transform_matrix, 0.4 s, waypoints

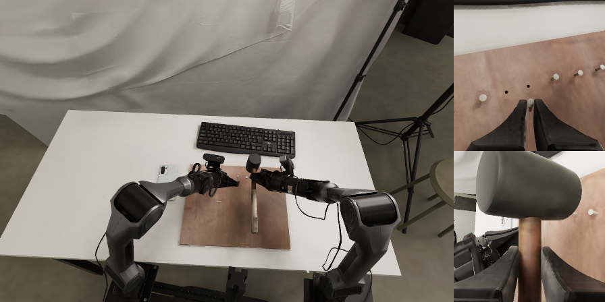R 339 -76 125, 40 80 -45, 3 -50 -86, 19. L 364 38 66, 51 -34 -79, -30 -93 20, 6. Camera -104 15 946, 56 2 -83, 5 -100 1
right matrix: 0.914 0.030 0.404 0.339 -0.335 -0.502 0.797 -0.076 0.227 -0.864 -0.449 0.125; gripper: 0.019
left matrix: 0.806 -0.297 0.512 0.364 -0.131 -0.933 -0.335 0.038 0.577 0.203 -0.791 0.066; gripper: 0.006

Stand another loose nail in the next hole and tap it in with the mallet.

right gripper: 0.000
left matrix: 0.558 -0.511 0.655 0.393 -0.305 -0.859 -0.410 0.023 0.772 0.029 -0.635 0.059; gripper: 0.000
